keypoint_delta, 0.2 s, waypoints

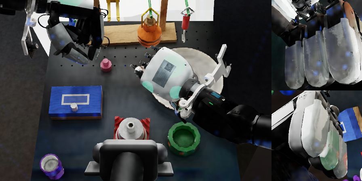R 50 723 418, -21 93 31, 72 36 -59, 75, tips 18 118 78, 22 19 88, 22 75 6, 41 72 -3, 58 70 -12. L -97 604 406, 52 21 -83, 80 21 56, 0, tips 29 -84 73, 29 -62 78, 13 -78 8, 31 -76 -3, 47 -74 -13. Camera 859, -1 87 48, 100 1 0

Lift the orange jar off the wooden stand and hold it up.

R490505502506490523529495532t500500500i500501500m500500500 L507498503499497498499497498m500500500
